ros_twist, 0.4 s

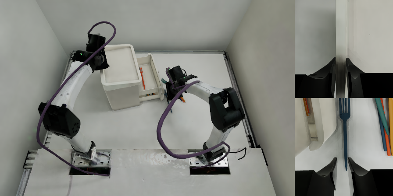R 332 -122 63, 32 22 -92, 22 -96 -16, 17. L 415 254 262, 69 18 -70, 25 -97 0, 15. Camera -175 12 950, 50 0 -87, 1 -100 0

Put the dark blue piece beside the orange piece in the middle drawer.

right_twist: {linear: {x: -0.001, y: -0.001, z: -0.028}, angular: {x: 0.00, y: 0.01, z: 0.01}}
right_gripper: {position: 0.016}
left_twist: {linear: {x: 0.001, y: 0.000, z: 0.000}, angular: {x: 0.00, y: 0.00, z: 0.00}}
left_gripper: {position: 0.000}
